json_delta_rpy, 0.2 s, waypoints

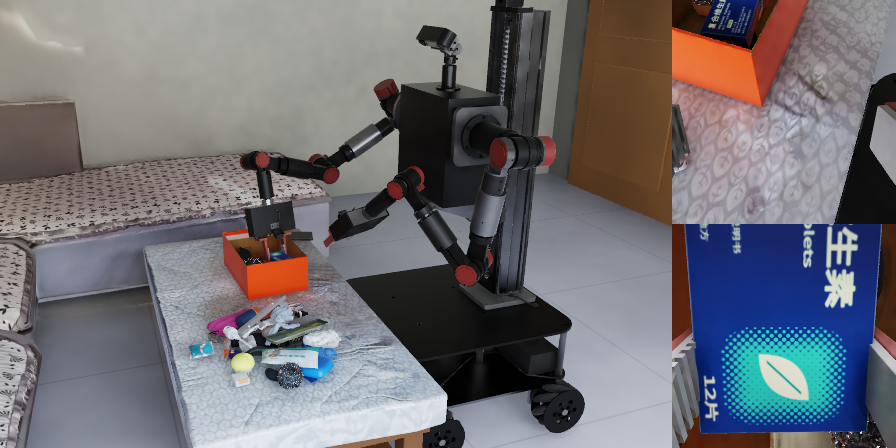R 472 -156 78, -6 25 -97, 98 22 0, 50. L 342 32 184, 28 -69 -67, -92 -38 1, 70. Camera 943 1677 869, -32 -88 -34, -94 34 0

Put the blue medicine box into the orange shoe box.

{"right": {"position": {"x": -0.6, "y": 0.3, "z": -0.9}, "rotation": {"roll": 0.3, "pitch": -0.3, "yaw": 0.1}, "grip": 0.66}, "left": {"position": {"x": -0.1, "y": 0.0, "z": -0.1}, "grip": 1.00}}
